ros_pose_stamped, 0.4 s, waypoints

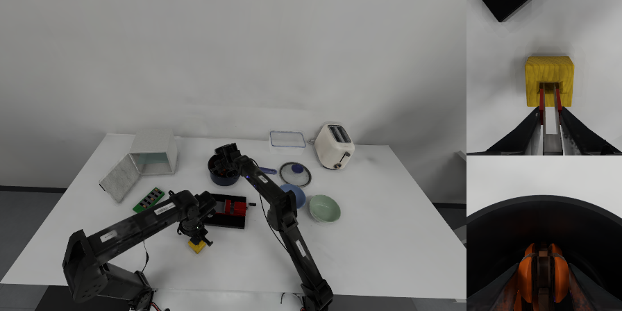R 567 57 60, 59 37 -72, 53 -85 0, 39. L 178 134 90, -1 1 -100, -63 -78 0, 17. Camera -80 8 824, 68 -1 -73, 3 -100 3
right_pose: {position: {x: 0.5668, y: 0.0567, z: 0.0598}, orientation: {x: -0.890, y: -0.258, z: -0.362, w: 0.104}}
right_gripper: {position: 0.0394}
left_pose: {position: {x: 0.1781, y: 0.1341, z: 0.0901}, orientation: {x: -0.943, y: 0.334, z: 0.006, w: 0.003}}
left_gripper: {position: 0.0167}

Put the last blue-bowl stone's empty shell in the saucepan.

right_pose: {position: {x: 0.5681, y: 0.0566, z: 0.0594}, orientation: {x: -0.889, y: -0.256, z: -0.365, w: 0.102}}
right_gripper: {position: 0.0545}
left_pose: {position: {x: 0.1781, y: 0.1338, z: 0.0904}, orientation: {x: -0.942, y: 0.334, z: 0.006, w: 0.002}}
left_gripper: {position: 0.0441}
